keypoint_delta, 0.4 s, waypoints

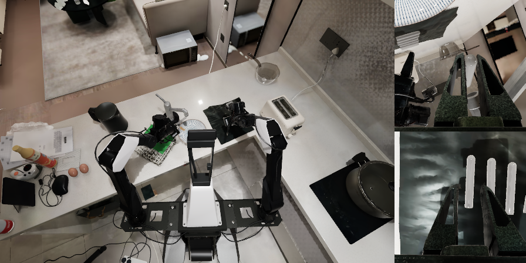R 193 969 586, -23 82 53, 92 1 40, 20. L -108 900 515, 44 58 69, -61 -37 70, 10. Camera 1042, 0 89 46, 100 0 0

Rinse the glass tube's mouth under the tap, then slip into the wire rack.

R502505501497500498506500501 L500500500512499493487501507
